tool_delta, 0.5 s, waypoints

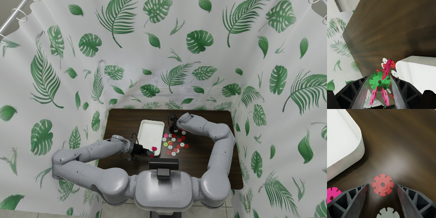R 43 1307 631, -38 88 28, 70 8 71, 39. L -90 1205 401, 81 58 -2, -53 75 39, 31. Camera 1320, -1 85 52, 100 1 0

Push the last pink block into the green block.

R504499493499500500498 L499500499500500500494
